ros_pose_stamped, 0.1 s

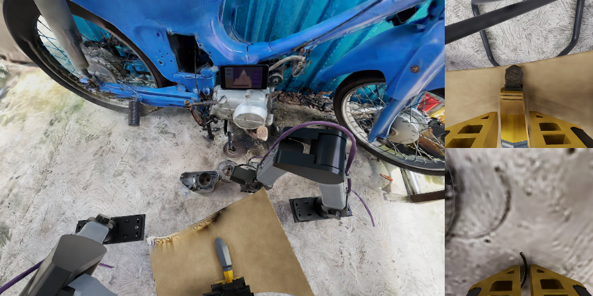R 133 -148 13, 16 -3 -99, -17 -98 0, 3. L -158 -2 283, 20 -11 -97, -9 99 -13, 19. Camera -31 29 810, 41 -9 -91, -10 -99 5
right_pose: {position: {x: 0.1334, y: -0.1480, z: 0.0128}, orientation: {x: 0.993, y: -0.087, z: 0.082, w: 0.009}}
right_gripper: {position: 0.0029}
left_pose: {position: {x: -0.1575, y: -0.0019, z: 0.2830}, orientation: {x: -0.053, y: 0.992, z: -0.058, w: 0.099}}
left_gripper: {position: 0.0191}

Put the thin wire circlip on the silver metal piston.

right_pose: {position: {x: 0.1393, y: -0.1551, z: 0.0390}, orientation: {x: 0.993, y: -0.086, z: 0.082, w: 0.014}}
right_gripper: {position: 0.0017}
left_pose: {position: {x: -0.1584, y: -0.0039, z: 0.2790}, orientation: {x: -0.063, y: 0.992, z: -0.057, w: 0.094}}
left_gripper: {position: 0.0000}
